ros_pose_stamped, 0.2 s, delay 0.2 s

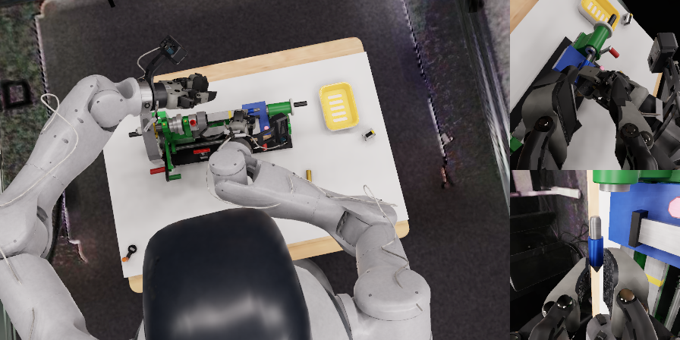R 480 -91 141, 71 -27 -65, -68 0 -73, 11. L 513 -15 273, 7 -86 -50, -73 -39 57, 24. Camera 155 -49 1361, 14 -3 -99, -20 -98 0
right_pose: {position: {x: 0.4799, y: -0.0913, z: 0.1414}, orientation: {x: -0.603, y: 0.681, z: -0.370, w: 0.190}}
right_gripper: {position: 0.0109}
left_pose: {position: {x: 0.5125, y: -0.0152, z: 0.2729}, orientation: {x: 0.802, y: -0.329, z: 0.224, w: 0.447}}
left_gripper: {position: 0.0244}

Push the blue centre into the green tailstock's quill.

right_pose: {position: {x: 0.4782, y: -0.0928, z: 0.1254}, orientation: {x: -0.597, y: 0.695, z: -0.361, w: 0.173}}
right_gripper: {position: 0.0000}
left_pose: {position: {x: 0.5141, y: -0.0146, z: 0.2564}, orientation: {x: 0.818, y: -0.296, z: 0.208, w: 0.448}}
left_gripper: {position: 0.0245}
